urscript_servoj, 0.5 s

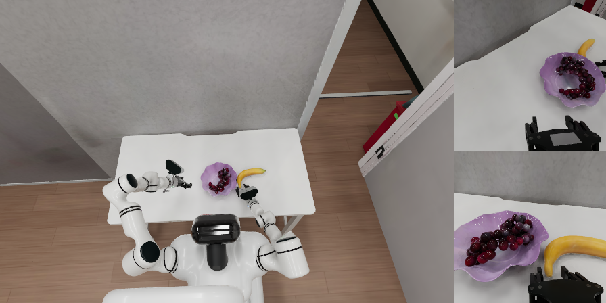R joints 19 127 -109 -38 7 -6 9, 457 -120 25, 76 28 -59, 34 -94 1, 40. L joints -77 -70 24 -75 119 8 -58, 450 195 149, 40 -31 -86, -62 -78 0, 58. Camera -126 -43 1468, 50 0 -87, -2 -100 -1
servoj([0.3374, 2.2103, -1.8951, -0.6648, 0.1214, -0.1037, 0.1532]) # right
rq_move(93) # right
servoj([-1.3371, -1.2159, 0.4250, -1.3163, 2.0765, 0.1393, -1.0066]) # left
rq_move(18) # left

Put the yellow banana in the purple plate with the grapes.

servoj([0.4390, 2.2287, -1.8628, -0.5155, 0.1415, -0.1713, 0.1687]) # right
rq_move(96) # right
rq_move(12) # left
